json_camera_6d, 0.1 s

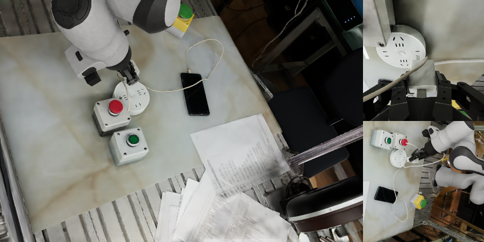R -137 -133 796, 11 15 98, -50 -85 18, 39. Camera 749, 39 -42 -82
{"arm": {"position": [-0.137, -0.133, 0.796], "rotation": [-0.858, 0.513, 0.018, -0.502, -0.845, 0.182], "gripper": 0.039}}

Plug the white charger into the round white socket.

{"arm": {"position": [-0.137, -0.130, 0.800], "rotation": [-0.857, 0.516, 0.019, -0.504, -0.844, 0.186], "gripper": 0.000}}
